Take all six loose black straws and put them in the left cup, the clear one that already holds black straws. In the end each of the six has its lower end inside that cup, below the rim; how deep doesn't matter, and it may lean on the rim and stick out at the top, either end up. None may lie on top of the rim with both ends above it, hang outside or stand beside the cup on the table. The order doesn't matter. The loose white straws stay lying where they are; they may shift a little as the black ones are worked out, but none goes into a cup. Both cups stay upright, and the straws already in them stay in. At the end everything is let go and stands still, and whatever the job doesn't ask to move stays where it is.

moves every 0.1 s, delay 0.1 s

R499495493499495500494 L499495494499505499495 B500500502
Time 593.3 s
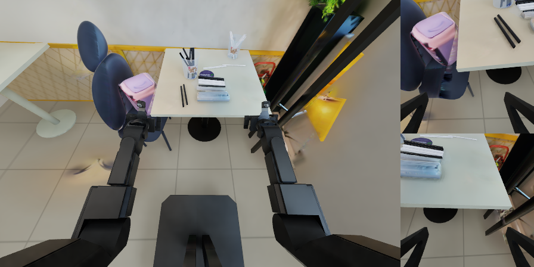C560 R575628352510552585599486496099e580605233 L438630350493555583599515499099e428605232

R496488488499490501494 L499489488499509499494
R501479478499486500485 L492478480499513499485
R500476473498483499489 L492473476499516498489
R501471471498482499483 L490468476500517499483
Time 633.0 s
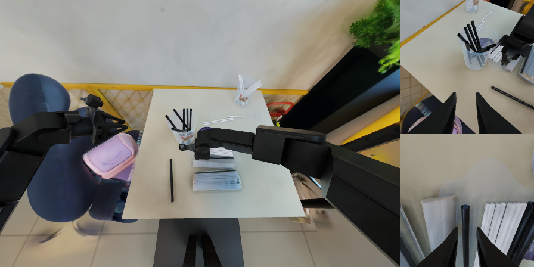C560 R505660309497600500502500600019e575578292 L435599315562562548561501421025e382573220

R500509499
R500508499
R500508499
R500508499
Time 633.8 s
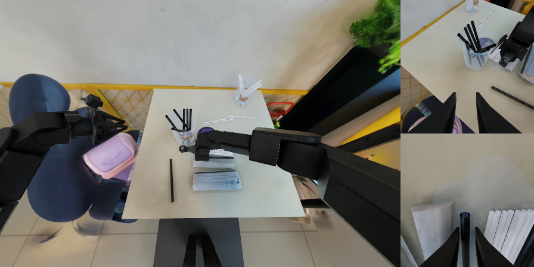C560 R505664308497600500502500600019e573579291 L435599315562562548561501421025e382573220

hold
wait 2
R499501499500500500481
R500500499500500500481
R500500500500500500493
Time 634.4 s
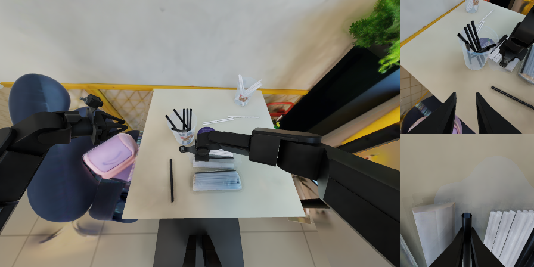C560 R505664308497600500502500600006e573579291 L435599315562562548561501421025e382573220

R500500500500500500495
R500500500500500500495
R500500500500500500495
R504490495
R507480491
R508465486500499503495
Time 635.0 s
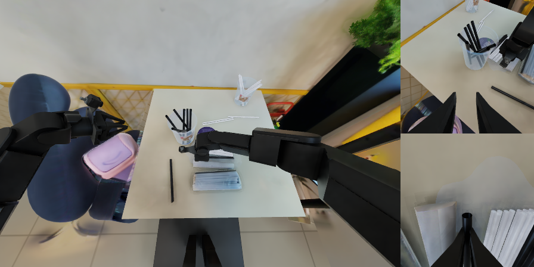C560 R505660305498600500500500600006e577578291 L435599315562562548561501421025e382573220

R514456487
R505444498501500507495
R494437507501499510495
R491432519503500510495
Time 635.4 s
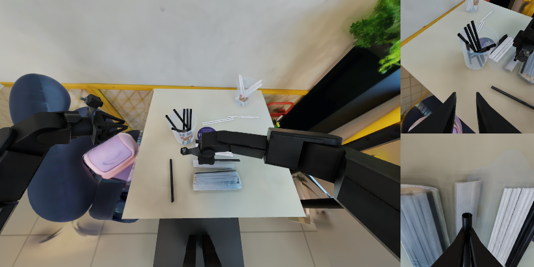C560 R507645300493600496500504600006e585575290 L435599315562562548561501421025e382573220

R491431523504501511495
R493434519503501510495
R494435518503500510495e514464517
R492434519503500511495e513460519
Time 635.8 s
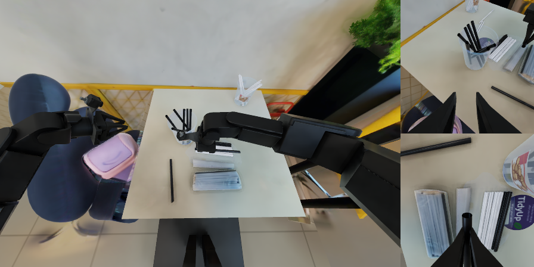C560 R502618305477597496500504600006e591565295 L435599315562562548561501421025e382573220

R495433523505500511495
R492440518503500515495
R489442519502501518495
R489446523503501519495e513476505
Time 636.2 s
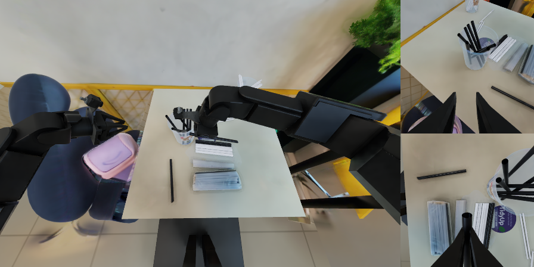C560 R496597310456590496499503600006e594556298 L435599315562562548561501421025e382573220

R488450524503501520495e512480503
R492460523502502518495
R491466523501502519495
R492473523500503518495
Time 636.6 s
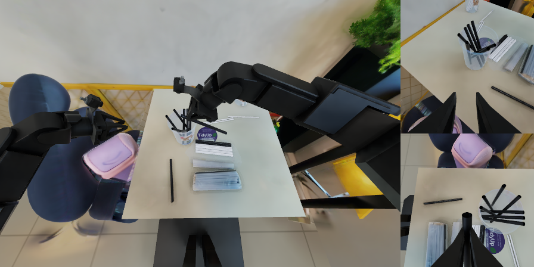C560 R490583315435576497496501600006e597553299 L435599315562562548561501421025e382573220

R492477524500503518495
R492482521499503519495
R491485521499503519495
R491486521499502519495
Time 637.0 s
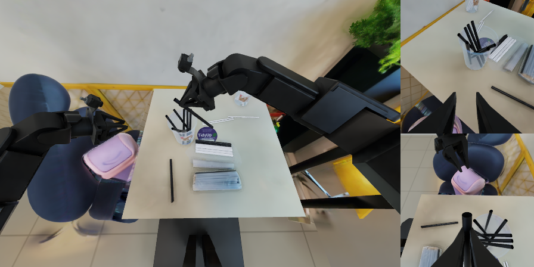C560 R485574321415553497496501600006e597557297 L435599315562562548561501421025e382573220

R489487520499502519495
R487488520499502519495
R487489518499502519495
R494494516499502510495
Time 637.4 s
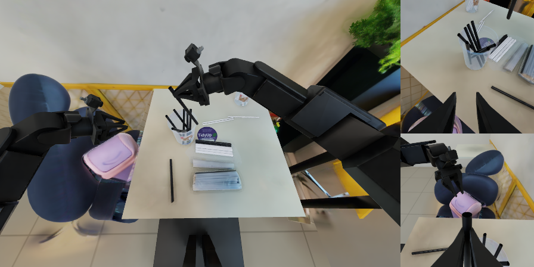C560 R479570326404529496496500600006e594563295 L435599315562562548561501421025e382573220

R495495514499502509495
R494491514500502512495e489514496
R493494514499501512495e486517496
R496497510498501508495
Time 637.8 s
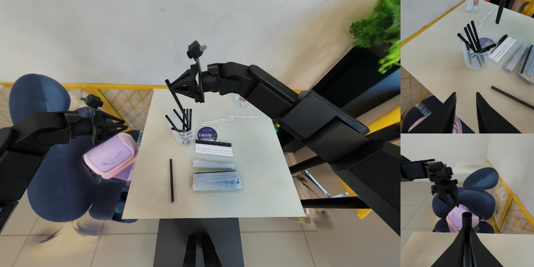C560 R477567328401516495495500600006e591566294 L435599315562562548561501421025e382573220

R499497512499503505495
R499494511500502507495
R496495510500501508495
R495496510500501508495
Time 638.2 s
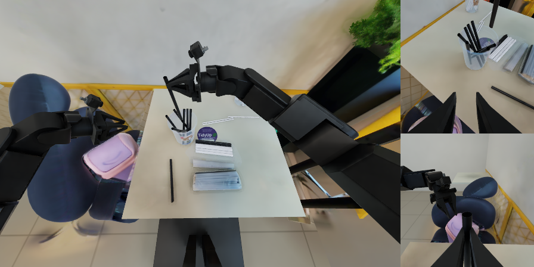C560 R475566331400506496496500600006e587570294 L435599315562562548561501421025e382573220

R497495510499502508495
R499497510499502505495
R500499507
R501498506
